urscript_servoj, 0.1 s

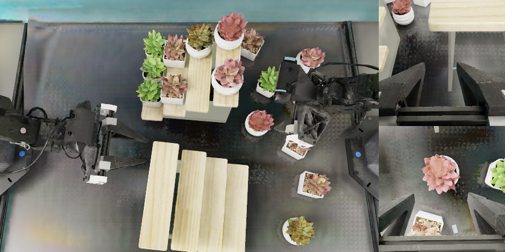R joints -14 -22 53 1 34 -1, 76 -193 122, 10 40 -91, 97 -24 0, 60. L joints -1 -11 67 5 -34 -3, -12 108 139, -5 -92 -38, -100 6 0, 37. Camera -166 21 811, 29 -2 -96, 1 -100 2
servoj([-0.2508, -0.3926, 0.9281, 0.0107, 0.6015, -0.0118]) # right
rq_move(4) # right
servoj([-0.0100, -0.1954, 1.1761, 0.0911, -0.5967, -0.0523]) # left
rq_move(101) # left

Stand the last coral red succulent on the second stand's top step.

servoj([-0.2504, -0.3729, 0.9355, 0.0094, 0.5834, -0.0113]) # right
rq_move(0) # right
servoj([-0.0320, -0.1632, 1.1656, 0.0935, -0.6135, -0.0466]) # left
rq_move(103) # left
